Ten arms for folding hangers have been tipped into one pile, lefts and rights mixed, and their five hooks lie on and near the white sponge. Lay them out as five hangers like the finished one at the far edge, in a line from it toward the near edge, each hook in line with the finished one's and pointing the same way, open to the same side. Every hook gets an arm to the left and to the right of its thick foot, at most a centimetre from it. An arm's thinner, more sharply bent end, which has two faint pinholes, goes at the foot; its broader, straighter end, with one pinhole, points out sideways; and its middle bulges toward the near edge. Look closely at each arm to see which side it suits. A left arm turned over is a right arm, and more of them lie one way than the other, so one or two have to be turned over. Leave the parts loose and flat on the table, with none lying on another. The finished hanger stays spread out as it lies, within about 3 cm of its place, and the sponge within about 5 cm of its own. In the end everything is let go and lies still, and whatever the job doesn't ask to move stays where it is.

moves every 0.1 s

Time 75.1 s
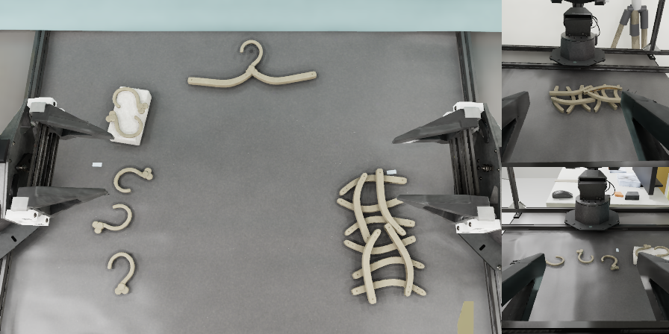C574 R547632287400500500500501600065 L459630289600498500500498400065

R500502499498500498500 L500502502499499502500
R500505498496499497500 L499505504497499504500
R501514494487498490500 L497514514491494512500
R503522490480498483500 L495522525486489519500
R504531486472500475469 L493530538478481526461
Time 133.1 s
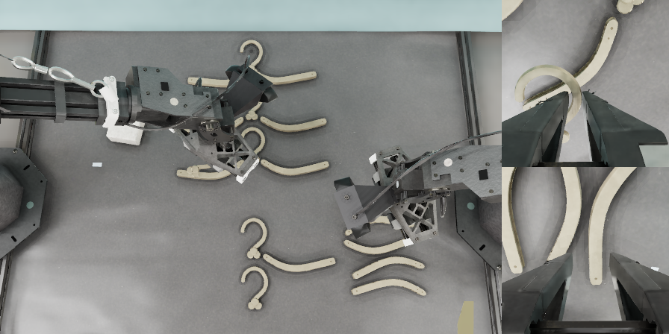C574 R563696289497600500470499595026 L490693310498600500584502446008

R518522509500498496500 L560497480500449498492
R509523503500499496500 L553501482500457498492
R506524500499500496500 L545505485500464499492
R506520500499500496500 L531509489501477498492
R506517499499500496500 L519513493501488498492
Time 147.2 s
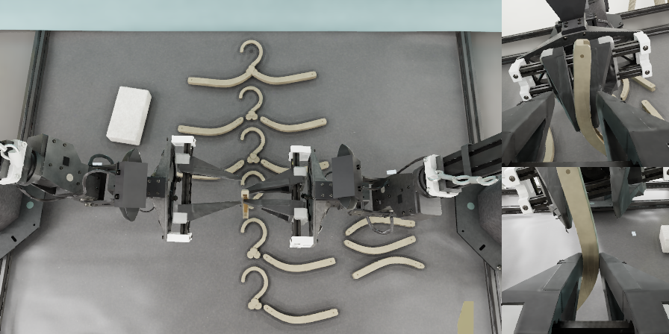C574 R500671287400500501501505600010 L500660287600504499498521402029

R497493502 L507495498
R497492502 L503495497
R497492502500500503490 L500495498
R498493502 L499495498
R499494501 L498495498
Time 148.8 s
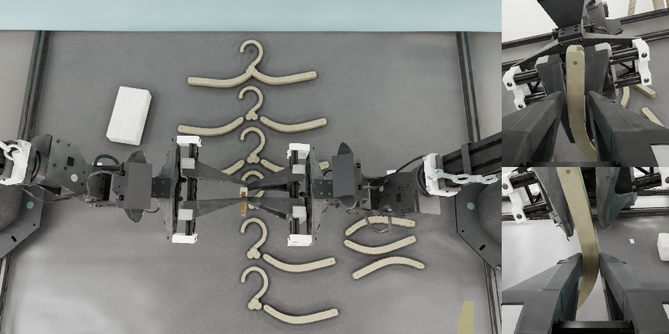C574 R499670287400497501501504600010 L501658286600502499498522402014

L499501500500500500483
L499501500500500500490
L499502501500500501490
L499502501500500501490
R500500500500500500524
R500501500500500500524
R500501500500500500518
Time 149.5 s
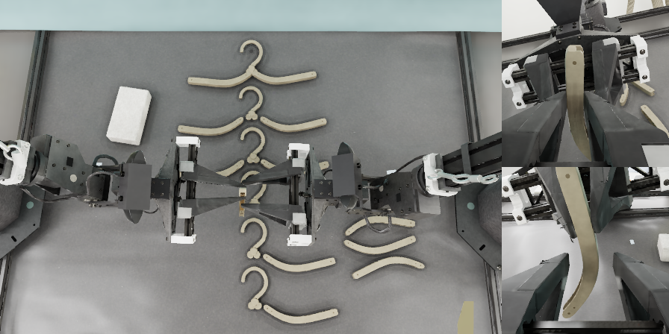C574 R499669287400497501501504600032 L501659286600503498498522402010

hold
L501498501
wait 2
R510501500 L500499498502500500490
R520502499 L500501497504500502490
R529505498500500496500 L497506490515504508490
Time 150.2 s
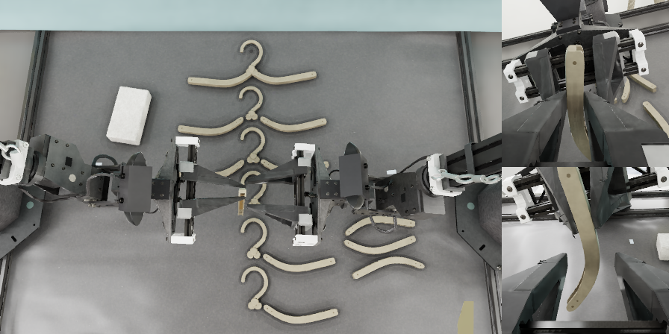C574 R501669287400496501501504600033 L501659286600504499498524403010

R532505495501499493500 L494511482525508514490
R537512489501497481489 L490517473536514519490
R542520482502494471489 L489520468542518522490
R547527474503491462493 L489520465545523522490
R550531471504490456500 L490518465544527521490
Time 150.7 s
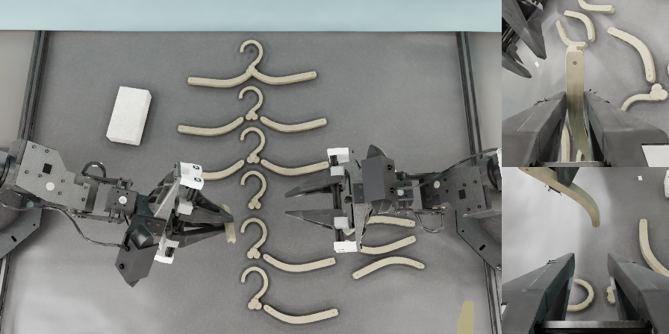C574 R516673284403525498498503600022 L496668274592537488465568435010

R552533469506488453500 L490517466543531520490
R555534469506487451500 L490518466542534520490
R554532469508486452500 L490517466541538518490
R551527471509485454500 L490518467539541518490
R549526472511484455500 L489521466535543519490
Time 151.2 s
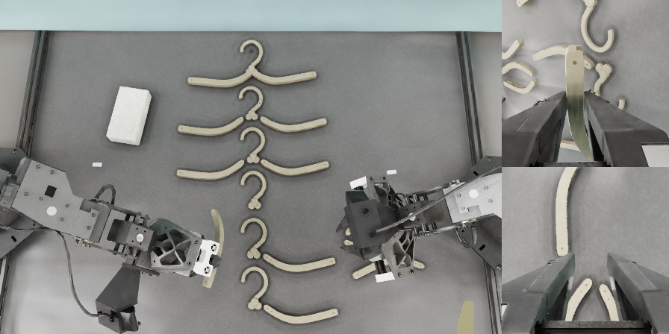C574 R541686271449586489478499598022 L488680257562576480430565529010

R548526473512484455500 L489521465533544520490
R542528476512485461500 L489521465530547520490
R536529479511486467500 L488522466528550520490
R521528486508490478500 L488522467525551521490
R511528491505493487500 L488522467523551521490
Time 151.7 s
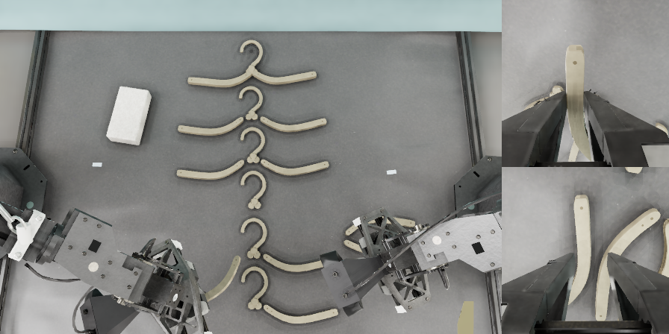C574 R555697263496600498461500592022 L480690245522597488469519593010

R503525495502497494500 L490522470518545519490
R500523496501498497500 L491523474514539517490
R500517496 L495523484508524511490
R501513497 L498522490504513506490
R502508497 L500519495502505503490
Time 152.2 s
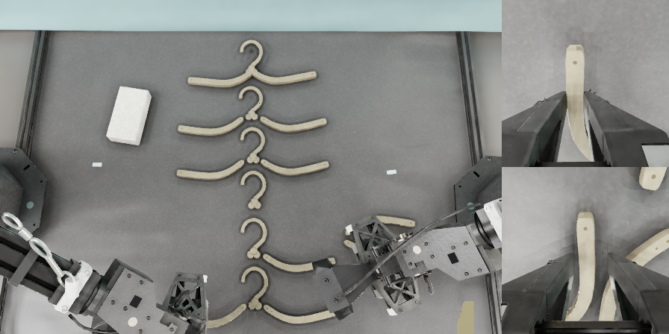C574 R554704262498600499460500592022 L476699239500600499511502599010

R502505498 L501517496
R503503498 L502513496
R503503498 L501510496
R503503498 L500505497
R503503498 L500503498
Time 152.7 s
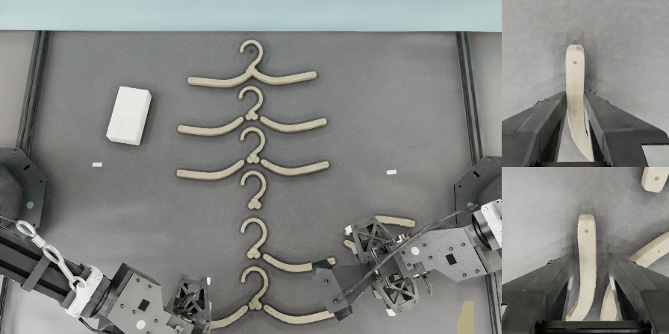C574 R554704262499600499460500592022 L476703238500600499512501599010

R503502499 L499503498
R502501499 L499502498
L499501498
hold
L499503499
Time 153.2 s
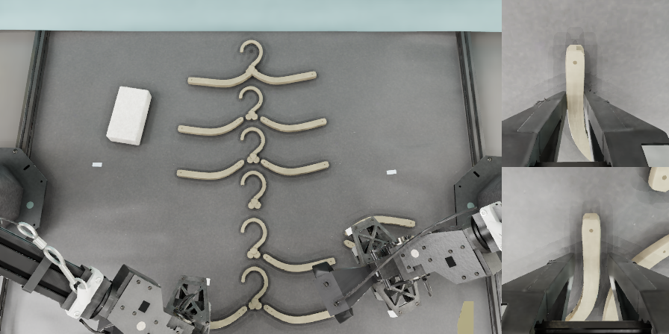C574 R555705262500600500459500591022 L476704238499600499512501599010

L499506500
L499505501
L499503501
L498503502
L498502502
L498502501
L498502502
L498502501
L498502502
L498502502
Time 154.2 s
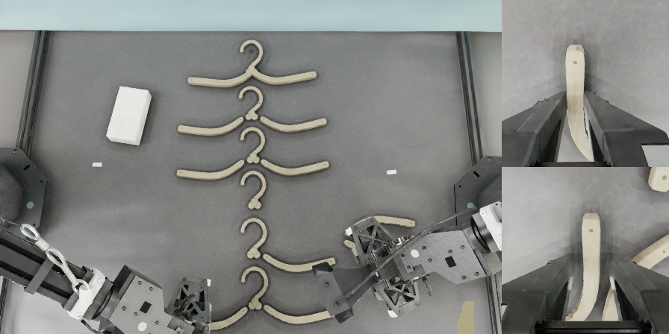C574 R555705262500600500459500591022 L476705238499600499512501599010

hold
hold
hold
hold
R500500500500500500478 L500500500500500500516
R500500500500500500478 L500499500500500500516
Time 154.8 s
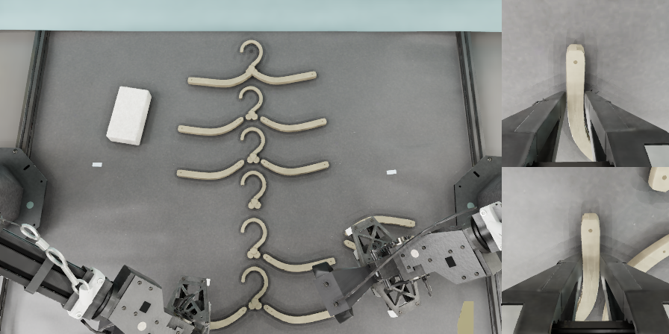C574 R555705262500600500459500591010 L476705238499600499512501599018

R499500500500500500490 L500500500500500500513
R499500500500500500490
R500500500500500500490
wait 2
R500486500 L500487500
R499472500 L500473500
